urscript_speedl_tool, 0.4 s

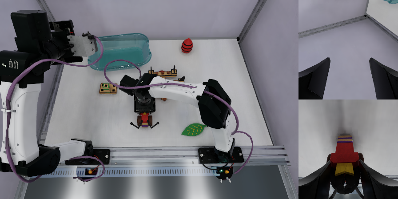R -29 789 360, -2 97 24, 100 1 2, 44. L -308 426 460, -3 49 87, 6 87 -49, 71. Camera 872, -1 88 48, 100 1 0

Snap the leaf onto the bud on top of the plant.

speedl(in_tool([0.000, 0.001, 0.000, 0.00, 0.01, 0.01]), a=5) # right
rq_move(167) # right
speedl(in_tool([-0.006, 0.070, 0.046, -0.24, -0.03, -0.01]), a=5) # left
rq_move(44) # left
